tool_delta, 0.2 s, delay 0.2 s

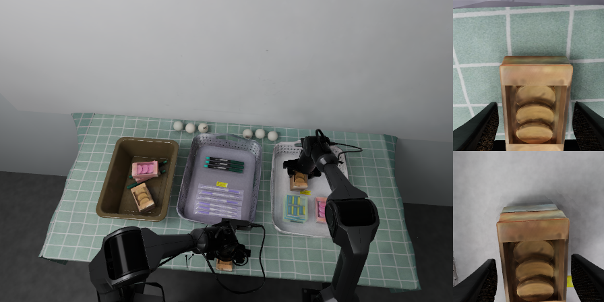R 279 930 424, 0 100 1, 100 0 -7, 61. L 13 954 154, 0 100 0, 99 0 -10, 62. Camera 980, 1 87 49, 100 -2 0

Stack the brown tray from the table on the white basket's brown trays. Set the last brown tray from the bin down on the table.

R431443446500504504511 L528443425500500492510
